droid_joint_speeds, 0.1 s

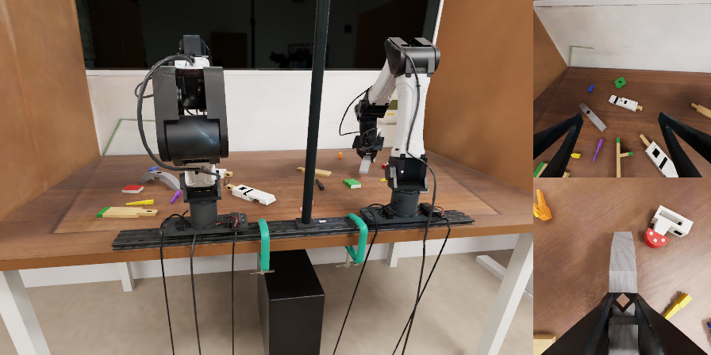R joints -7 103 60 -21 15 24, 392 -341 57, 37 -30 -88, -57 -82 3, 26. L joints 5 33 40 -31 0 0, 255 271 278, 91 9 -41, 10 -100 0, 99. Camera -597 174 378, 93 -11 -36, -12 -99 0

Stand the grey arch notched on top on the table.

[0.32, -0.10, -0.10, 0.09, -0.10, -0.18, 0.86, 0.00, 0.00, 0.00, 0.00, 0.00, 0.00, 0.00]
